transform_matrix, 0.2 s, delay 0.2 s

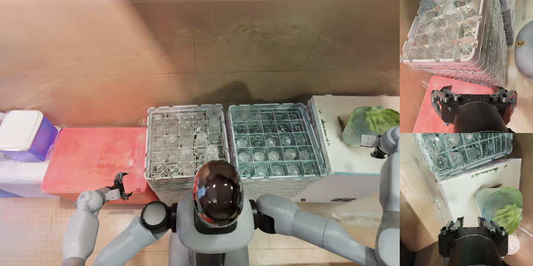R 256 -715 1044, 29 -41 -86, 88 -24 41, 37. L 239 424 728, 51 -32 -80, -86 -20 -47, 101. Camera -115 50 1942, 47 -1 -88, -4 -100 -1
right matrix: 0.375 0.881 0.288 0.256 0.878 -0.239 -0.415 -0.715 -0.296 0.409 -0.863 1.044; gripper: 0.037
left matrix: 0.014 -0.860 0.509 0.239 -0.926 -0.203 -0.317 0.424 0.376 -0.468 -0.800 0.728; gripper: 0.101

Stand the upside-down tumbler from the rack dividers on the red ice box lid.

right matrix: 0.375 0.881 0.287 0.256 0.878 -0.238 -0.415 -0.715 -0.297 0.408 -0.863 1.044; gripper: 0.038
left matrix: 0.033 -0.913 0.407 0.283 -0.875 -0.223 -0.429 0.344 0.482 -0.342 -0.806 0.803
